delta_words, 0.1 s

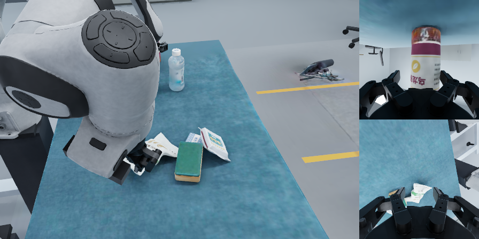R -108 416 408, -15 90 40, -89 -30 34, 59. L -108 547 1206, 25 22 94, -97 2 25, 85. Camera 642, 0 62 78, 100 0 0

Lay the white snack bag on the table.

R right 15 down 52 away 23 tipaway 9 cw 19 tipleft 15 open 1 L left 5 up 51 near 63 tipnear 9 ccw 7 tipright 11 open 1
